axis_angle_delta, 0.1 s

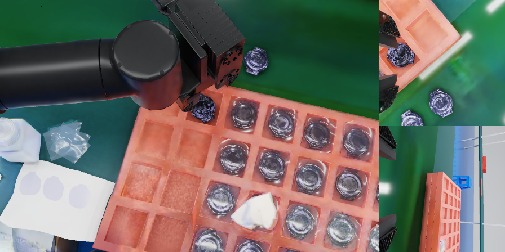R 477 -324 156, 92 28 -29, 28 -96 -3, 82. L 459 47 63, -1 -2 -100, 74 -68 0, 42. Camera 205 19 813, 24 6 -97, 23 -97 0

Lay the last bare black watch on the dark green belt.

left position: -1.0 0.1 -0.4; rotation: 0.95 0.06 -0.29 0.2; gripper: 4.2
